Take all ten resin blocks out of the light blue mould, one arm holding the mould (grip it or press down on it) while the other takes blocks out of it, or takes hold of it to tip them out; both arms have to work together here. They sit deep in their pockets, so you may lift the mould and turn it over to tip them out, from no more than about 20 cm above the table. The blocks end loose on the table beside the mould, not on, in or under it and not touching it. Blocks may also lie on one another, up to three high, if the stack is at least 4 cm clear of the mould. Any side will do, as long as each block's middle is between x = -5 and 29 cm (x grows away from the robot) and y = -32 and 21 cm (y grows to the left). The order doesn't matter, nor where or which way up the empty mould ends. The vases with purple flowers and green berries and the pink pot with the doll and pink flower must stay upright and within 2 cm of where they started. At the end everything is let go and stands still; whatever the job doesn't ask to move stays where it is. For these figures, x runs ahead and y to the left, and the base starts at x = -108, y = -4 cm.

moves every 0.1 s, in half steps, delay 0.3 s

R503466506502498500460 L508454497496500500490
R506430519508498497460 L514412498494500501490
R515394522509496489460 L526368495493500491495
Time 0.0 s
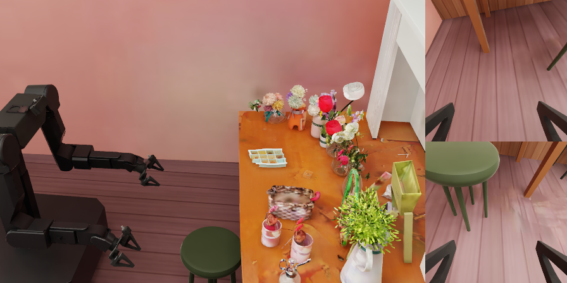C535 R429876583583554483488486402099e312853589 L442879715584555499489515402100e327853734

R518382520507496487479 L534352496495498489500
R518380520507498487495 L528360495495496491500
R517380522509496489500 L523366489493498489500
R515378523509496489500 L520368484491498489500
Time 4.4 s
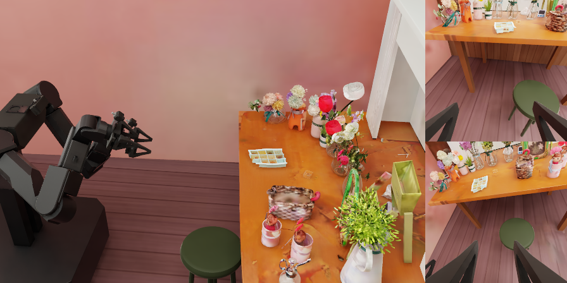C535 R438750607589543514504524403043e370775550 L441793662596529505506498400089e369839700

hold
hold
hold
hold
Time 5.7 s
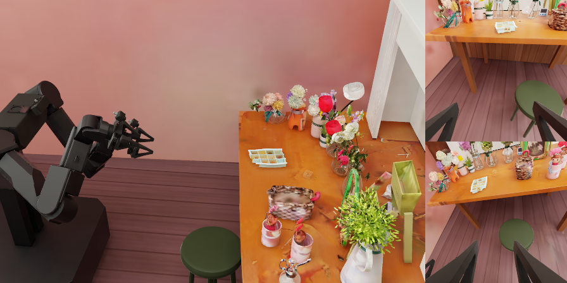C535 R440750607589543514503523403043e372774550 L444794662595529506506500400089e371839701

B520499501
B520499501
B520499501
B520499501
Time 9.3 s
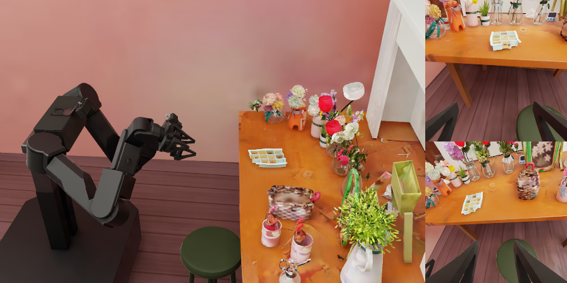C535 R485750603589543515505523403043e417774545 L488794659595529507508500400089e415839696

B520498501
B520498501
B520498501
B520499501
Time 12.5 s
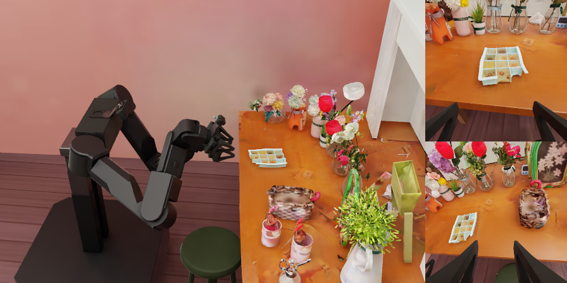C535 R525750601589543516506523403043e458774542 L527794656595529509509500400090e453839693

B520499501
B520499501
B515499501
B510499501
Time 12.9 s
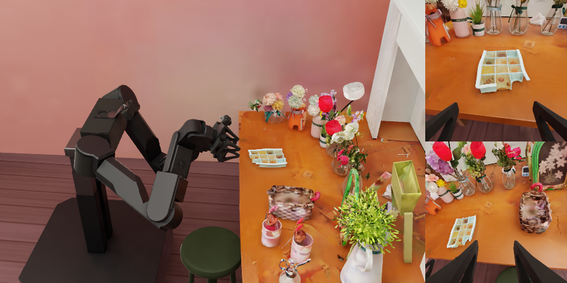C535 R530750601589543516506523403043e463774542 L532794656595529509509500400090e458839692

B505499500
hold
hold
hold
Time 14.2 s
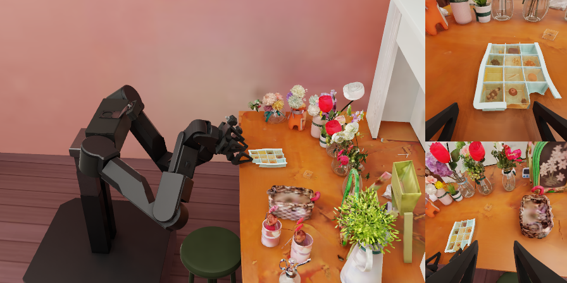C535 R534750600589543516506523403043e467774541 L545802660590541515516500401090e465836692

L516510497
L514508501
L510502501e515486515
L512502501e520484518
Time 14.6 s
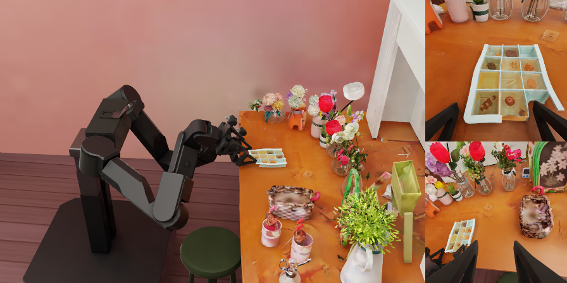C535 R534750600589543516506523403043e467774541 L549803659590541515516500401090e467834693

L516498501
L508500495
L501502492500502502492
L500502494498502502492
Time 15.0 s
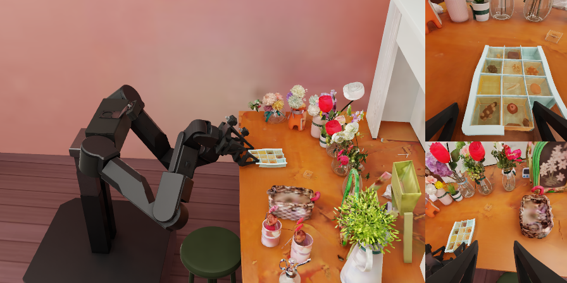C535 R534750600589543516506523403043e467774541 L551804660590541515517500401090e469833695

L500500494
L500500494
L501498494
L500498496
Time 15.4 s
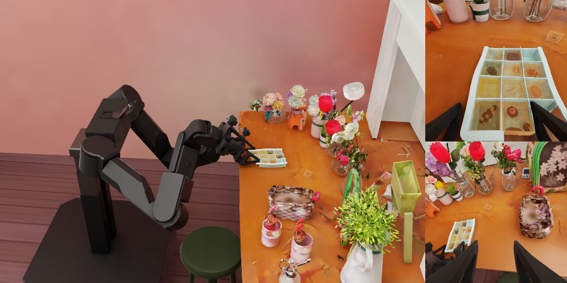C535 R534750600589543516506523403043e467774541 L552804660590542515516500401081e470832696

L500498496500500500460
L500498496500500500460
L500500496500500500460
L500500496500500500460
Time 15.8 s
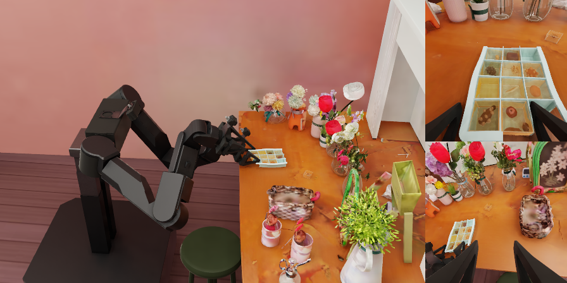C535 R534750600589543516506523403043e467774541 L552804659590542514516500401075e470832696

L500500498500500500460
hold
hold
hold
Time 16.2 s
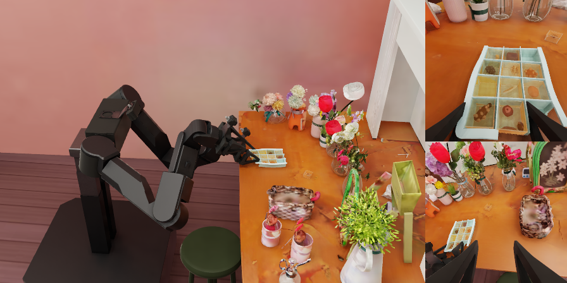C535 R534750600589543516506523403043e468774542 L552804659590542514516499401069e471832696

hold
R530500498495508508500 L503472488508504495490
R558500497489516517500 L504444478515508491490
R560498495489516515500 L504436480515508489490
R557506505491514515500e520428524 L506438475521508490490
R558514503490516519500e518422529 L507448467530512496490
R554502500487516515500 L511454461534514497490
R548502504493514513500 L511458467536514495490
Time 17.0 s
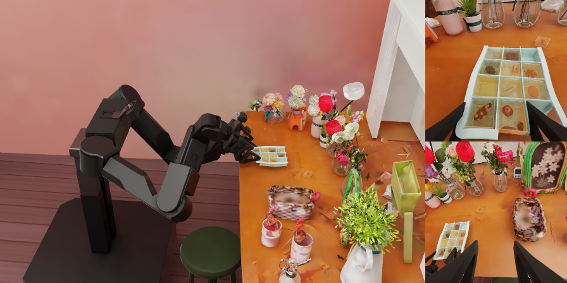C535 R542749600586550506497518402043e471766545 L553797655591539514511509401069e475828695

R543514506493512515500e517452535 L512466471538512495490
R541508507493512513500e513444535 L512472477536512495490
R537496505491510509500 L512474477536510493490
R539502509493510509500 L512474479536510493490
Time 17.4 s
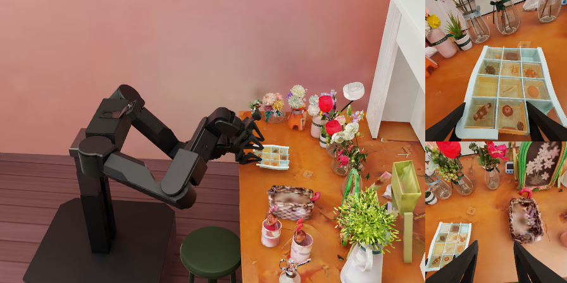C535 R551750601581559495486511402043e475754551 L554791645593536512500533405069e481821694

R539514511495510512500 L510478479537510491490
R539514513493510513500e514454549 L511478483537510489490
R542514517493510511500e513450555 L511480487537508489490
R542508517489512507500 L511482489535508489490
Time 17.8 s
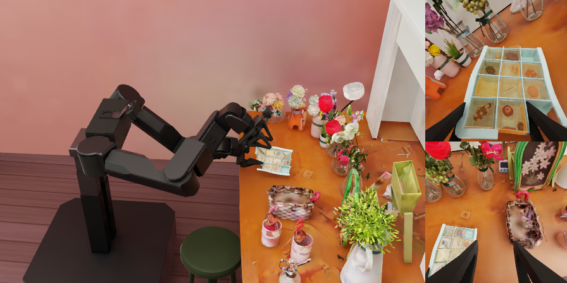C535 R559750602577563486478505402043e477746558 L556788638594530512493556417069e485814695

R540524527493510511500 L509480489535508487490e511480509
R541538531495510512500 L507482491537506487490e509482509
R541542535495510512500e521486579 L507486491535506489490
R541548537495510512500e519488585 L507480491535508485490
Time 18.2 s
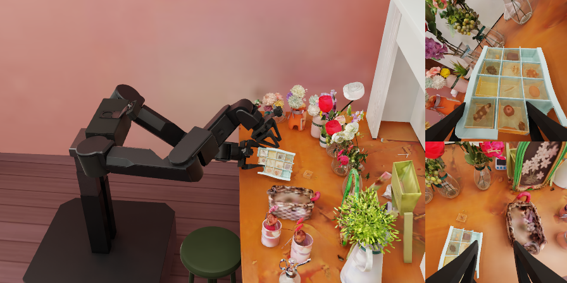C535 R566752605571567478472499404043e481739568 L557786633597521512491576436069e489808696

R537534531491510509500 L508480499533506485490
R530528528497508506500 L506486501527504488490
R526528520499508506500 L506488501521504488490e503492510
R515526509500506506500 L504488506513500493490e499502506
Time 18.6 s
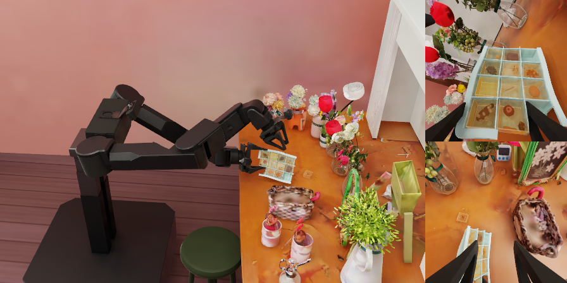C535 R574760613565571472468493406043e485737583 L558785629599511510494591458069e491805697

R511532509499506506500 L503492508508500495490
R511536511499504508500e503502538 L502492504508502495490
R511538517499502508500e503502542 L500492504510502495490
R511522513 L503490508509500493490
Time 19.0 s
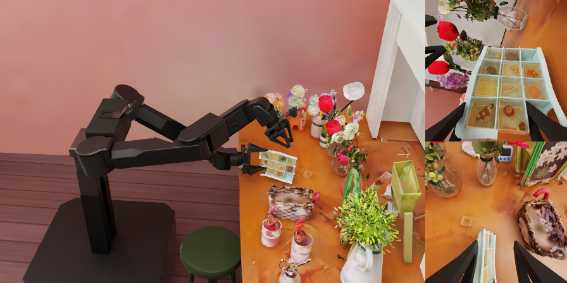C535 R578761617563571468464490407043e487737594 L559785627600504508498596472069e492803698

R509518509 L503486510509500493490
R509520507500504504500 L505486510507500493490
R509524511499502506500 L503486508507500493490e499502506
R507526515 L503488508507500493490e498504504
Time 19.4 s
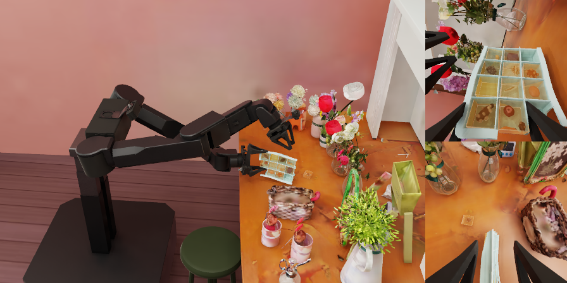C535 R580764619561572467463489408043e487737600 L559785627600503507499597478069e492802698

R503526510 L500492506
R500526502 L501494508
R500526502 L501494508
R500524502 L501496508
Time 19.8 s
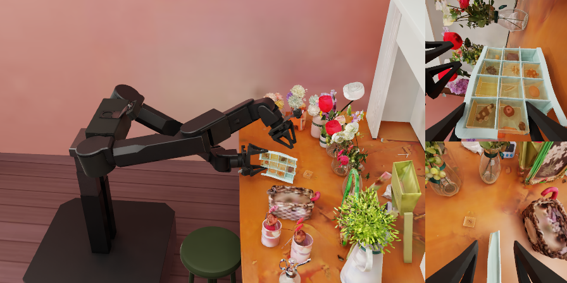C535 R582764621560572466463488408043e487737604 L559784626600499506502599484069e492802699

R500524502 L501494508
R500524504 L500496506
R500520504 L500496504
R498508504 L500498504
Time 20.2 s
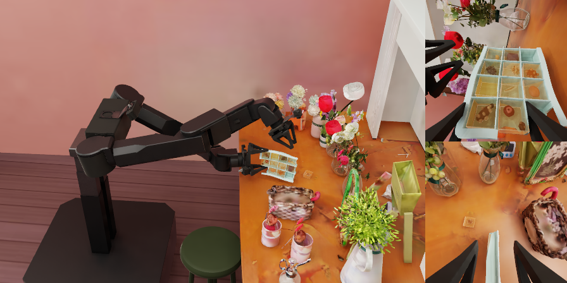C535 R582765620560573466462488408043e487737604 L559784627600498507503599484069e492802699

L500498502
L498496502
hold
L498496500
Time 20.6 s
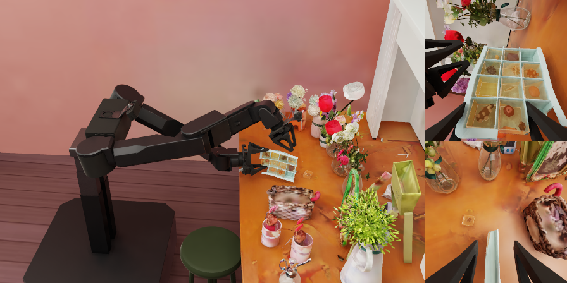C535 R582768621558574466462487408043e488739605 L560783627600498507503599483069e492802699

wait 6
R506518498
R510534497
R508546499500502502500
R506542501
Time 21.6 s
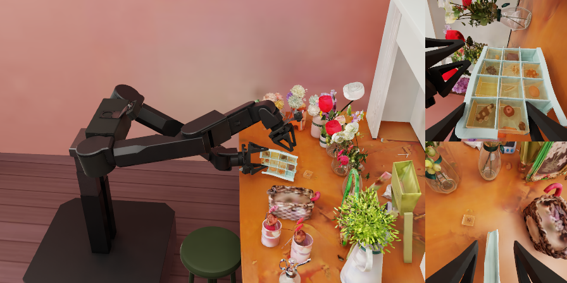C535 R582768621559573465462487408043e488739605 L560783627600498507503599483069e492802699

R504522504
R502514502
R504514500
R504520500
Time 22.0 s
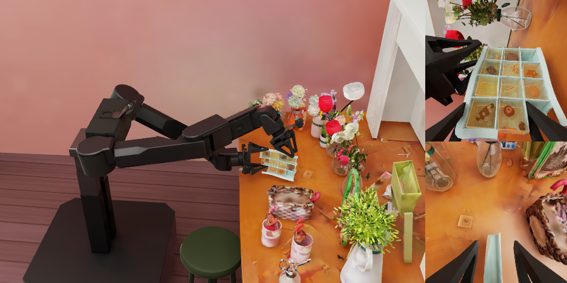C535 R583775620558573464462486409043e489743605 L560783628600498507503599483069e492802699

R502522498
R502520500
R502512500
R500510500
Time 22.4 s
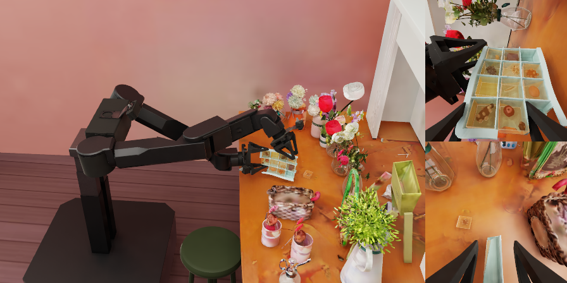C535 R584777619559572464462485409043e489744605 L560783628600498507503599483069e492802699

R500508500
R500508500502500500488
R500508500502500500488
R500506500502500500494
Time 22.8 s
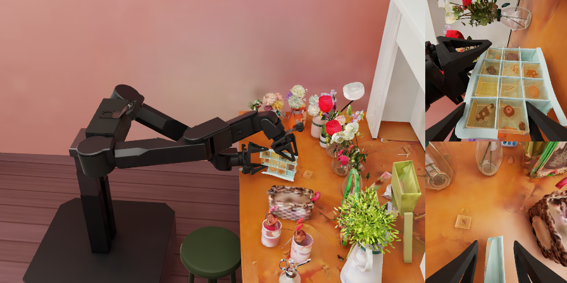C535 R584779619559572464462485409043e489745605 L560783628600498507503599483069e492802699

R500504504
R500504504
hold
R500502500500500502477
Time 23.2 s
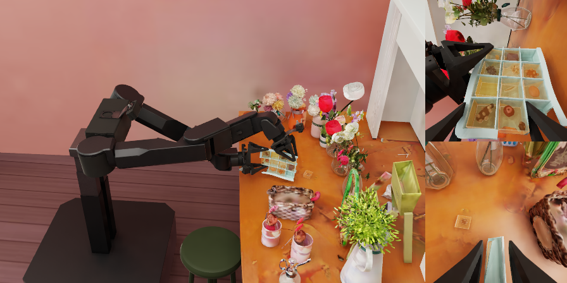C535 R584779619559572464462485409031e489746605 L560783628600498507503599483069e492802699

R500500502500498500477
R500498498500500500488
R500500500500500500492
R500498502500500500492
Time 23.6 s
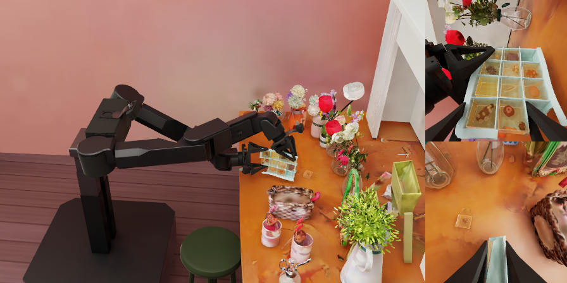C535 R584780620559573464462486409018e490746605 L560783628600498507503599483069e492802699

R500500502500500502492
hold
R500498496
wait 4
R515496491515500493490 L515498491516500495490
R533494481529500488490 L533498485529502490490
R534494477535502489490 L538498479537502487490
R530492473535504489490 L534498477537500487490
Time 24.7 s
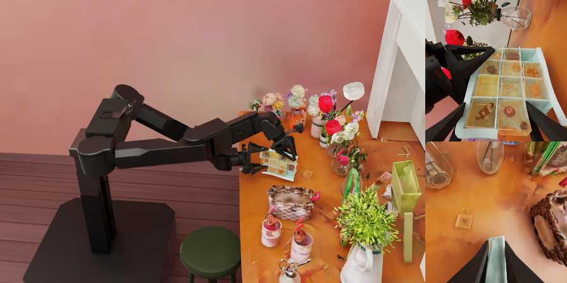C535 R585780620559573466462488408017e490746605 L560783628600497507504599484069e492801699

R522492478531504489490 L527498484535500489490
R516496481529504492490 L519498482531500491490
R511494487525502492490 L515498489529500492490
R509492491523502492490 L513496491527500492490
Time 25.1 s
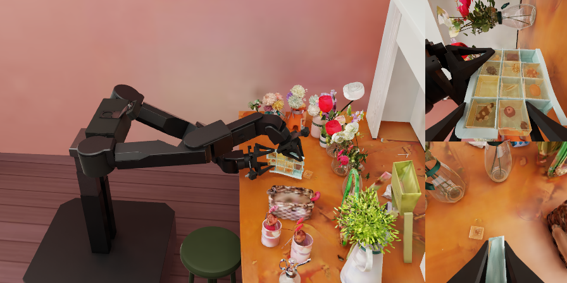C535 R591779617565574483463512408017e490748601 L566782626599488504512599505069e495796699

R509488491523502492490 L511492491527500492490
R508486495523500492490 L510488495527500492490
R505482494523500492490 L508484495527502492490
R506482496523500492490 L508484495527502492490
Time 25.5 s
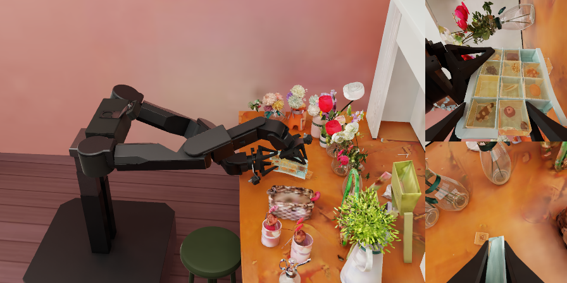C535 R593779614568573494461530413017e490750594 L569782624599483501516596523069e496790698

R504482496523500492490 L506484496527502492490
R502480496523502492490 L504482498527502492490
R500480498523502492490 L502482498527502492490
R500476502523500490490 L500480500527502490490
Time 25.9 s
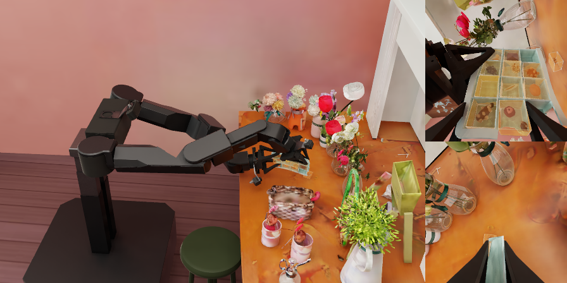C535 R595777613571570505461545420017e490752589 L571779623598480496520590538068e498785699

R498474500525500490490 L500478498529502488490
R496472498529502490490 L498476496531504489490
R496472496531504487490 L498474496535504487490
R496468500533502485490 L498472498537506485490
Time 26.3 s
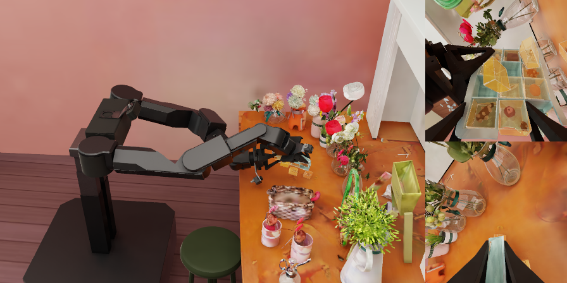C535 R595775612574565516463560429017e489756583 L571776623597477491525581553068e499779701

R494472498535502485490 L496476496537506485490
R494476498535504487490e492562481 L496480496537506485490
R494480498535504487490e493566489 L496484494537506485490
R496480500537504485490 L496484498539506485490
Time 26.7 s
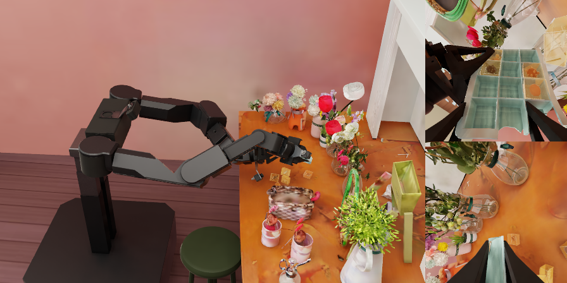C535 R595771611580554527466577446017e488764577 L571772623594473481532565569068e500770703

R496484500521502490514 L496490498525504490490
R496488502506500496514 L496494498510502495490
R498488502500500496509 L498496498
R498488504 L500494500
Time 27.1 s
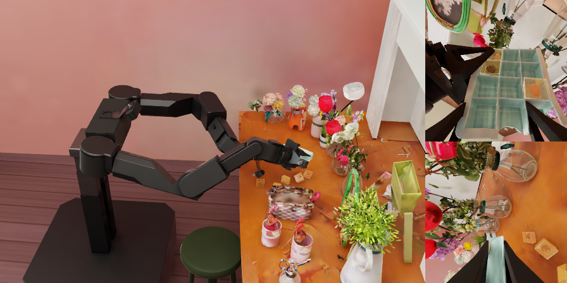C535 R594770609584541535470590468018e487775574 L571769622591471471540544581068e500762704

R498490504 L500494500
R498492502 L500494500
R489486485 L500494500
R481480469
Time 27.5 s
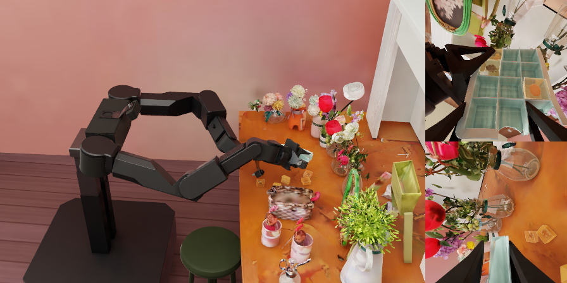C535 R594769610585540536471590469029e486776574 L571769622591472470540542581068e500761705

R466464457 L500496500512502495490
R454454452 L500494500523504490490
R461456469 L500490504521502490490
R459450485501498492500 L505492510519500490490
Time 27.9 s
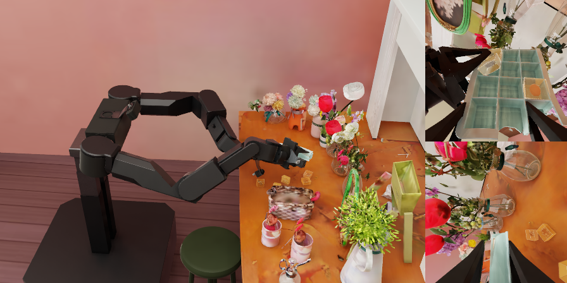C535 R591767607585539536471590468029e485777572 L571769622590471469541540582068e500759705

R453456494503498492500 L505496508519502490490
R453452492503498488500 L503496508519502492490
R469468490503500492500 L505496510512500495490
R475474492503502492500 L502492506509500493490
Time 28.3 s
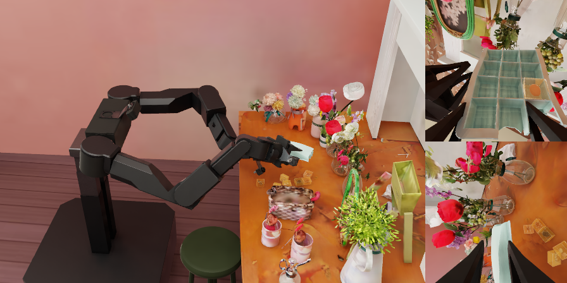C535 R583759602585538536473591469029e483778565 L570767621587470462546524586068e499755704

R476478496503500492500 L502496506512500495490
R476480498503500492500 L502496506510500495490
R481482492503502494500 L502494506507500493490
R483484493503500494500 L505498508506500496490
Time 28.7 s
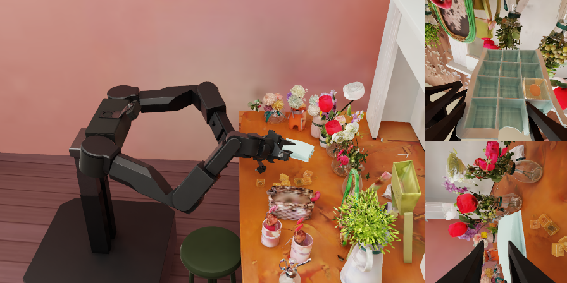C535 R577753602587531537479593471029e481781563 L570767621585470457548513587068e499751705

R487488493 L505498508506500498490
R487492493502500498500 L507494509
R487490493502500496500 L505492510504498498490
R487490491502502496500 L505496508506498496490
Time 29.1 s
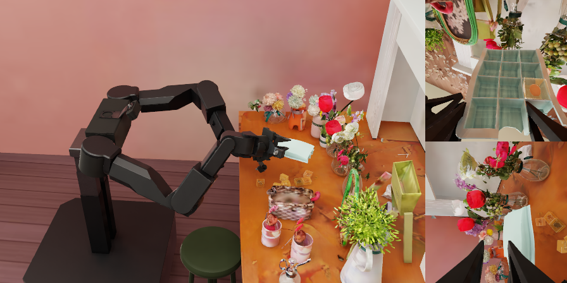C535 R573749602589526538483595473029e480783562 L570767620584470455549507587068e498749704

R491494491e498512502 L505498508
R496498494 L505498508
L505496508
R500504502 L505496508
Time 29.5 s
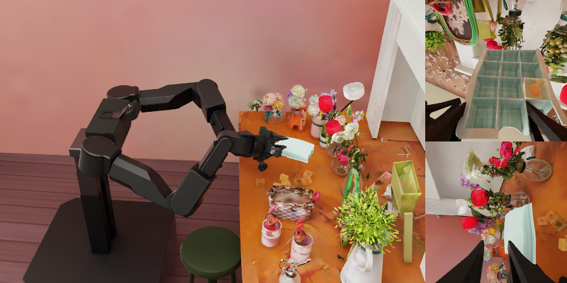C535 R571747601589524538485595474029e480784562 L570767621583470453550503587068e498748704

L505496508
L504498506
L504498506
hold
L502498504
